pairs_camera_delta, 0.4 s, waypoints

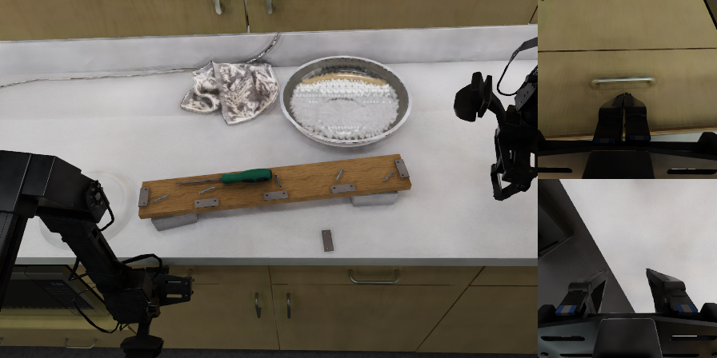R 402 2 704, 6 62 78, 37 -74 56, 62. L -225 199 880, -1 -5 100, -100 -1 -1, 0. Camera 715, -6 -61 -79

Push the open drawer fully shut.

R: position x=+0 y=+0 z=+0 rotation rx=-0.1 ry=-0.1 rz=+0.0 grip=+1 | L: position x=-3 y=-3 z=+7 rotation rx=-0.6 ry=-0.5 rz=-0.3
